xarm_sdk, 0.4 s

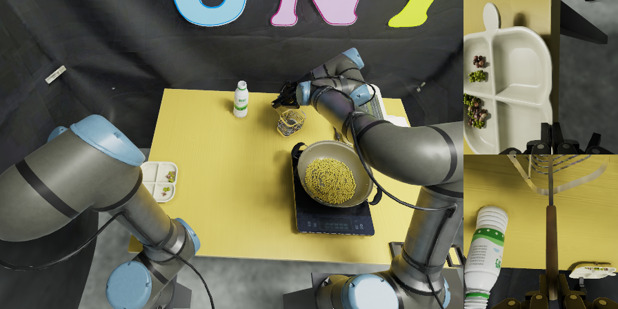R 659 -98 185, -13 74 -66, -99 -17 0, 12. L 397 431 36, 1 -50 -86, -3 86 -50, 5. Camera -37 54 986, 50 1 -87, 5 -100 2
right.set_servo_cartesian([659.0, -98.4, 185.1, 179.8, 48.7, -80.2])
right.set_gripper_position(113)
left.set_servo_cartesian([397.0, 431.1, 35.7, -149.8, -0.2, -178.5])
left.set_gripper_position(51)

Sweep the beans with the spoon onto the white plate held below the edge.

right.set_servo_cartesian([666.9, -108.3, 165.5, 179.8, 48.7, -80.3])
right.set_gripper_position(0)
left.set_servo_cartesian([397.2, 404.6, 33.5, -149.8, -0.2, -178.5])
left.set_gripper_position(0)
